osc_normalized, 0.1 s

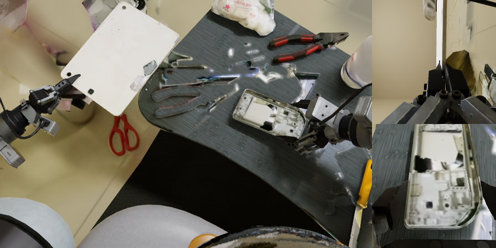R 441 -11 40, -3 69 -72, 100 5 1, 78. L 323 472 -7, 92 -39 1, 1 0 -100, 3. Camera 104 57 940, 24 13 -96, 47 -88 0

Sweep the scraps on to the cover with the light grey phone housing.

[0.041, -0.162, 0.007, 0.011, 0.000, 0.015, 0.19, 0.003, 0.003, 0.004, 0.003, -0.001, -0.004, 1.00]
